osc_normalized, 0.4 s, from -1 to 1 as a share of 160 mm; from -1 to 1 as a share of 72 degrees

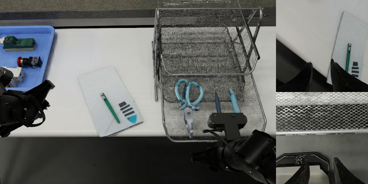R 224 -196 99, 33 0 -94, 1 -100 0, 27. L 317 244 177, 52 -5 -85, 60 -69 41, 25. Camera 2 -11 703, 57 2 -82, 2 -100 -2

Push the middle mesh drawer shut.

[0.290, 0.002, -0.009, -0.001, -0.023, -0.003, 0.43, 0.000, 0.000, 0.000, 0.000, 0.000, 0.000, 0.48]
